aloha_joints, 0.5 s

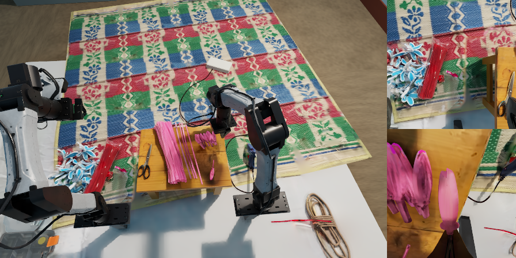R joints 21 113 80 -67 -2 9, 298 -191 310, -17 -3 -98, 21 -98 -1, 2. L joints 12 78 97 -83 6 11, 279 355 573, 46 0 -89, 1 -100 0, 98. Camera -174 -44 1186, 51 -2 -86, -7 -100 -1
[0.217, 1.356, 1.701, -1.449, 0.098, 0.184, 1.00, 0.359, 1.976, 1.395, -1.161, -0.032, 0.150, 0.02]

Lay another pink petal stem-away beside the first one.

[0.217, 1.356, 1.701, -1.449, 0.098, 0.184, 1.00, 0.576, 1.858, 1.248, -1.036, 0.068, 0.037, 0.00]
